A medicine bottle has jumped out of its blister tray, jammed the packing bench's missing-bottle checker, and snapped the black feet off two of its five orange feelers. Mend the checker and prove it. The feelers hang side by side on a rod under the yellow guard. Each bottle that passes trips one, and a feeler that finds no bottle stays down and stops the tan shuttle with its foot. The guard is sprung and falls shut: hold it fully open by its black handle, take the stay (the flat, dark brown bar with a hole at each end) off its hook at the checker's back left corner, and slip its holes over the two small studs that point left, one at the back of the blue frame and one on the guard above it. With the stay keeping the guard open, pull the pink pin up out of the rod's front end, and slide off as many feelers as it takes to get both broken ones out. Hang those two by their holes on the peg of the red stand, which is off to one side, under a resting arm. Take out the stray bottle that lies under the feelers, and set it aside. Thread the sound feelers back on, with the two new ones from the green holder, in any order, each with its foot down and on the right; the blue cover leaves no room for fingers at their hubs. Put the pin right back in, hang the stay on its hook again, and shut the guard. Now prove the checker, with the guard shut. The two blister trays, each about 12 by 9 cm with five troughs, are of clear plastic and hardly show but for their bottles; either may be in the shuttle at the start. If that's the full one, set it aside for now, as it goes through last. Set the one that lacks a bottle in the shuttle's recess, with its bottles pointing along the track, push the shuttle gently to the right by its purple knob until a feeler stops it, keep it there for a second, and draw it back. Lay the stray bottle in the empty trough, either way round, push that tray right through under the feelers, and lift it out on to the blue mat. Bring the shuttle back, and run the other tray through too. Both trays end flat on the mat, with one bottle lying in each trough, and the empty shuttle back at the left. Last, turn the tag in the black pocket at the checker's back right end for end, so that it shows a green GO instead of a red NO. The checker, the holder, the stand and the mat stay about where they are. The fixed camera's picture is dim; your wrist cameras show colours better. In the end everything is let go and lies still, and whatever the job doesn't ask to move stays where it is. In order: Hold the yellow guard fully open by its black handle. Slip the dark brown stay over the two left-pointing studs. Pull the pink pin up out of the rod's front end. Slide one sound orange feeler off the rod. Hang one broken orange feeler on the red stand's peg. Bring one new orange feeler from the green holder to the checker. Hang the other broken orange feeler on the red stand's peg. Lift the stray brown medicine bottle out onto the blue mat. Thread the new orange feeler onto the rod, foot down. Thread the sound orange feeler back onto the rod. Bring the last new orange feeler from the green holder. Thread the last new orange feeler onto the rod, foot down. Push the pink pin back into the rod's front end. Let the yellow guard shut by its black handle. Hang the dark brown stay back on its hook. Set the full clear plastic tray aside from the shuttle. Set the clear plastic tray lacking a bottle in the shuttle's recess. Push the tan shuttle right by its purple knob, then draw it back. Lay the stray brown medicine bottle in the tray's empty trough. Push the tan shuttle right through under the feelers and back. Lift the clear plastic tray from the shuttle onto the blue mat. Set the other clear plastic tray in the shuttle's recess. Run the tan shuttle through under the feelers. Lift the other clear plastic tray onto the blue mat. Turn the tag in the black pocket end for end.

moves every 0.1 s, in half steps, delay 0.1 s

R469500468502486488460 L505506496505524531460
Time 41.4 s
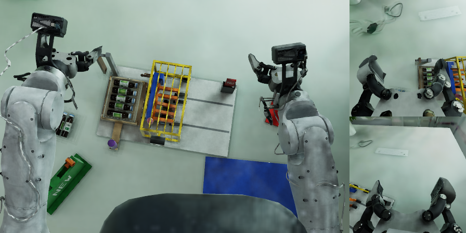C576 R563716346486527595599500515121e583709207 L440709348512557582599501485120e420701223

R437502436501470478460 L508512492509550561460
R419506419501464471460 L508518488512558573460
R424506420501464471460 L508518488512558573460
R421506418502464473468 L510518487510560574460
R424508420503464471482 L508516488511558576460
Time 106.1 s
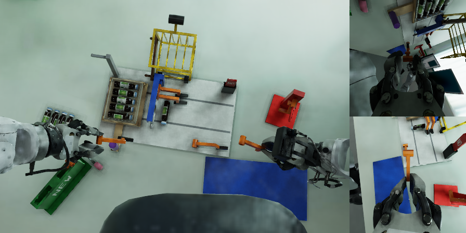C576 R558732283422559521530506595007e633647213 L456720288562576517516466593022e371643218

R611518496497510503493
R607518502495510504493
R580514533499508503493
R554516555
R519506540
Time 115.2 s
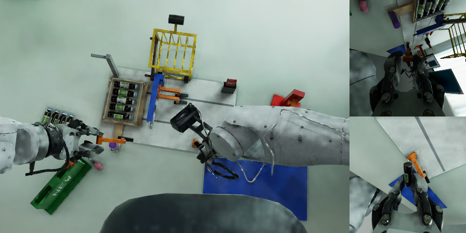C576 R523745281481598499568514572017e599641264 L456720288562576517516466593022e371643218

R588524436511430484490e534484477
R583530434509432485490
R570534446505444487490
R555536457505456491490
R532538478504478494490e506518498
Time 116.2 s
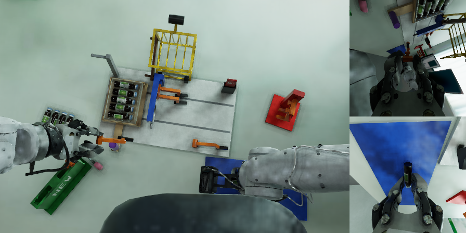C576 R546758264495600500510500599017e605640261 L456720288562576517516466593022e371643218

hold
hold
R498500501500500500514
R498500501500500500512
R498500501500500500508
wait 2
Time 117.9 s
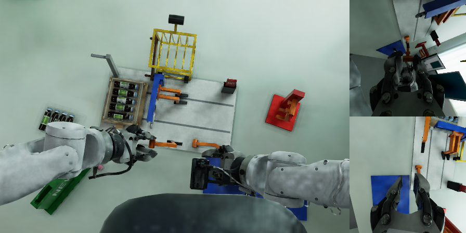C576 R518735277439575525510476597027e619641247 L487727287563576517516465592022e381659236

R419452539526494556500
R452476521515498530500
R488500503503500507500
Re504508494
hold
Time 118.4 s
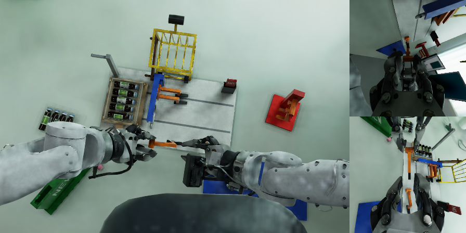C576 R505727283419550532516466593027e618647248 L487727287563576517516466593022e381659236

hold
hold
hold
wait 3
R490510507501500502490
R478520516502498504490
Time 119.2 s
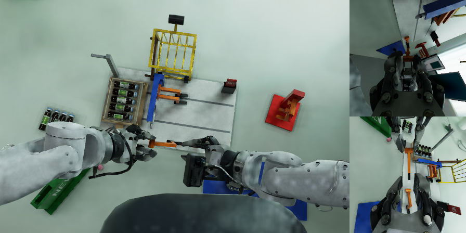C576 R505728283419549532516466593026e618649248 L487727287562576517516466593022e381659236

R467522514502498504493
R462522514
R474512505
R490502502
hold
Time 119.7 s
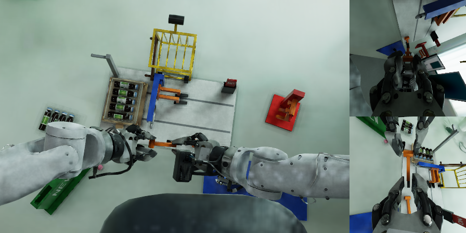C576 R499732286418548532516465592017e612652253 L487727287562576517516466593022e381659236

hold
R497498499500500500482
R498498501500500500482
R497498499500500500492
R497498499500500500493
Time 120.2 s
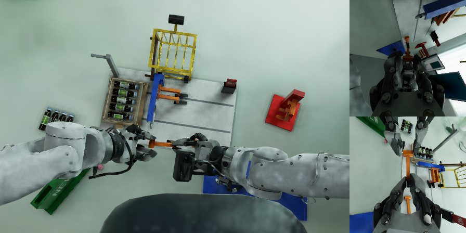C576 R499732286418548532516465592007e612652253 L487727287562576518516466593022e381659236

R497498499500500500493
hold
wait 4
L502498499500500500518
L502498499500500500518
L502498499499500498514
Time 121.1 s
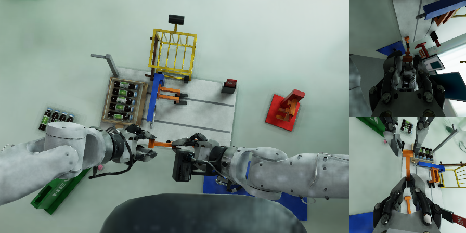C576 R499732286418548532516465593007e612652253 L487727287562576518516466593030e381659236

hold
hold
hold
hold
L473470494501502502500
L446440486
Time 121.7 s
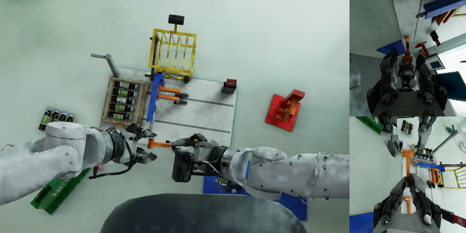C576 R498732286418548532516466593007e612652254 L486726286563576517516466593039e381658235

L426452486516532513500
L420482482528564525500
R497538503468504481493 L418504485531574530500
R494574507437508464493 L419510489533576531500
R483568521445510458493 L418514485534580533500
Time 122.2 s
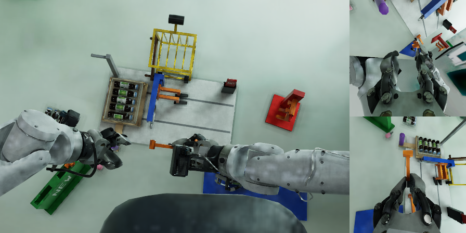C576 R499738285424561524516481597007e609652256 L469721282554584506559457568039e375648228

R480562528462510458493 L412514483535586535500
R485534530481504476493e446512532 L407516481537590536500
R494510537497500493493e480512509 L403516481539594540500
R503504523 L405516478537594541500
R500502504 L411514480536590537500
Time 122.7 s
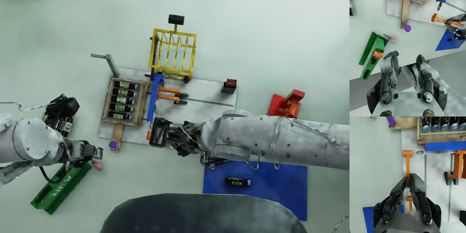C576 R497748293441580512520500598007e597653265 L448725278530595504595470495039e373641225

R498502494 L421512479533582531500
R499502494 L424512480533578531500
R499502494 L460506482516544517500
R498502496 L492502486502510504500
R498502496
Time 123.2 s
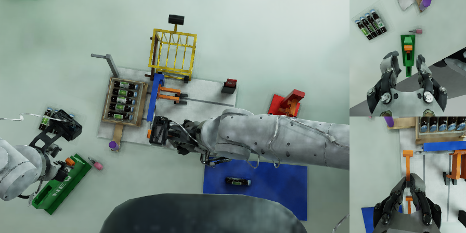C576 R497748293442580512520500598007e596653265 L431727275512598515578500437039e370637215

R500502496
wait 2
R500500500500500504493 L502514504
R502496504501498508493 L506526508
R506498515 L508534508
R508502523 L505534507
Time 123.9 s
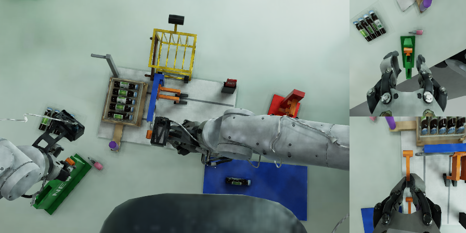C576 R497748294439578511518500598007e597653264 L432730276512598516578501437039e370638217

R507500536 L504536505
R506498543 L504536505
R505500533 L503522501
R502500514 L500506500
hold
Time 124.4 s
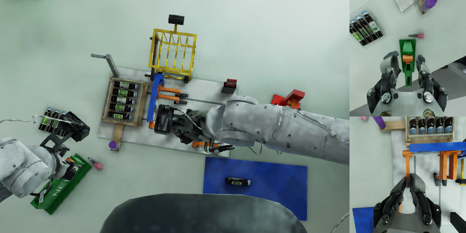C576 R498748301439578512519500598007e596653265 L433737276512598515578500437039e371640221

hold
hold
R500500500500500500514
R500500500500500500507
hold
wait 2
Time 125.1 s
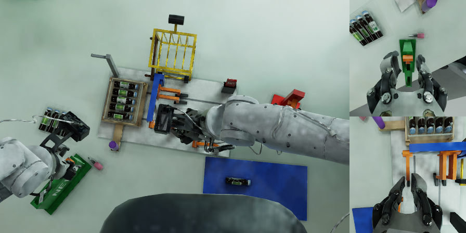C576 R498748301439578512519500598014e597653265 L433737276512598515578500437039e371640221

hold
R531474491499500494500
R559450481499500487500
R589464468495500469500
R603492456492498451500
R606502448490496446500
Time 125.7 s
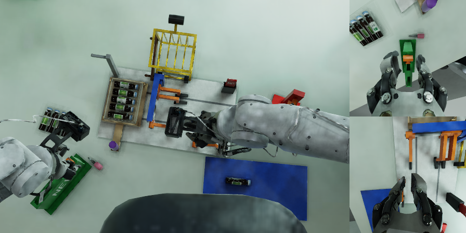C576 R512743296453588509518500598014e602646262 L433737277512598515578500437039e371640221

R605500450490496446500e507474497
R562498471495498467500e505494496
R511496491499500494500
hold
hold
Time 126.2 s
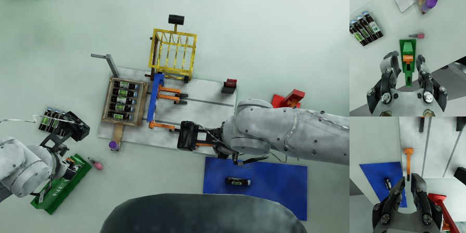C576 R528743288480598503517500599014e603641262 L433737277512598515578500437039e371640221

hold
R497514499
R494528501
R494536501
R496536500499502498500
R497522499
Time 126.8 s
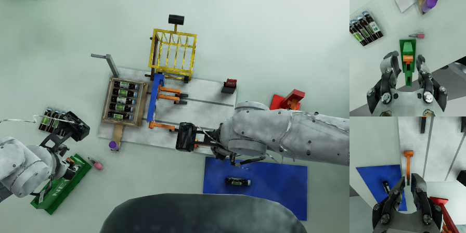C576 R527748288480598504517500599014e602643263 L433737277512598515578500437039e371640221

R497508499
hold
hold
hold
R500502500500500500486 L500500500500500500470
R500502500500500500486 L500502500500500500470
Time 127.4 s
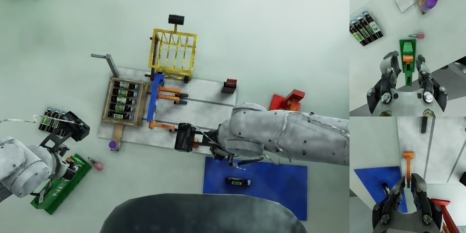C576 R527750288480598504518500598007e601644263 L433737277512598515578500437029e371640221

R500502500500500500493 L500502500500500500481
R500502500500500500493 L500500500500500500488
R502500499500500500493 L500500500500500500488
R502500499 L500500500500500500488
R487484499501500506493 L500490500
R471466497502500514493 L500478500
R429470498505500531493 L500456500
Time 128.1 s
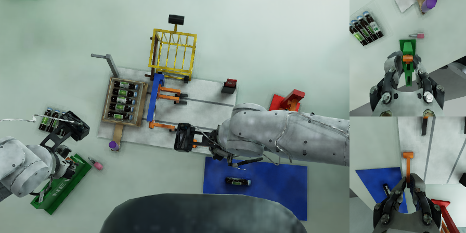C576 R525748288477597504518500598007e601645263 L433736277512598515578500437022e371640221

R401486497508498544493 L500440500
R398500492508498544493 L501432502
R405504491505500541493 L501432502
R424512505504502529493e484556498 L499434503
R441520515503504516493e477552501 L499432503
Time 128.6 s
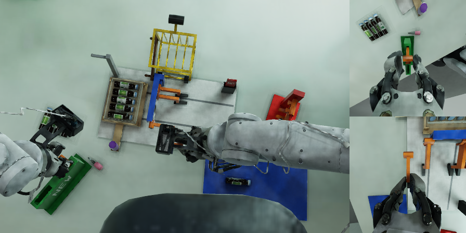C576 R502746288445583510517500599007e601651262 L433721276512598515578500437022e370636216

R469514524499504509493 L499432503
R493504529 L500432504
R503498523 L519472514518526477490
R499496509 L538510523536552456490
R498496501 L535534511535556450490
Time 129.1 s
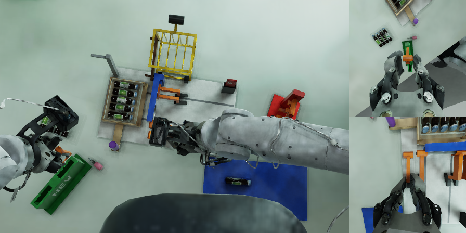C576 R497748293441580511519500598007e598657263 L437708280526594523568499426022e369634210

R498496501 L534538509532556449490
R498496501 L531538511531556452490
R498496501 L533540512533558451490
R498496501 L538540512536560447490
L542542512538568442490e519570616
